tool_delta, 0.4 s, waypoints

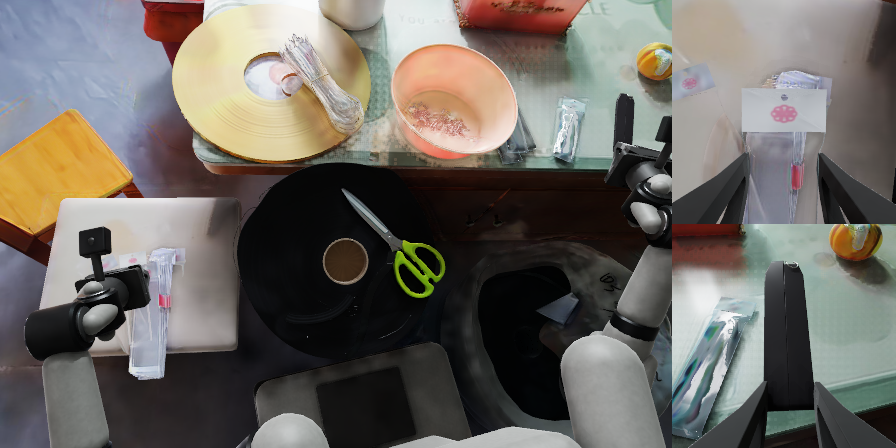R 629 648 439, 23 45 86, 97 -9 -21, 29. L -283 803 200, 4 86 51, 97 -16 20, 42. Camera 719, 10 92 37, 99 -11 0

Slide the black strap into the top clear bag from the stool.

R553481472503545472487 L555537440468528478488
